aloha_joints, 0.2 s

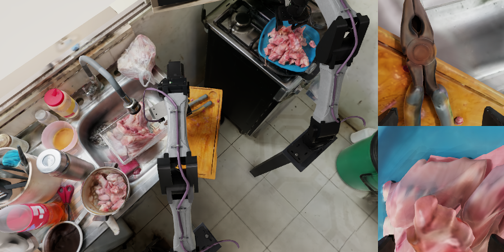R joints -29 134 129 -84 1 6, 400 -533 259, 2 -2 -100, -58 -82 1, 60. L joints -36 138 128 -71 -3 -114, 413 19 224, 15 -6 -99, 97 -20 16, 52. Camera 114 193 1064, 25 -19 -95, -63 -77 -1
[-0.627, 2.409, 2.234, -1.239, -0.044, -1.991, 0.58, -0.507, 2.331, 2.248, -1.460, 0.010, 0.109, 0.67]

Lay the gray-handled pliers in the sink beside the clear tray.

[-0.623, 2.457, 2.140, -1.131, -0.017, -2.038, 0.60, -0.510, 2.344, 2.261, -1.470, 0.002, 0.106, 0.68]
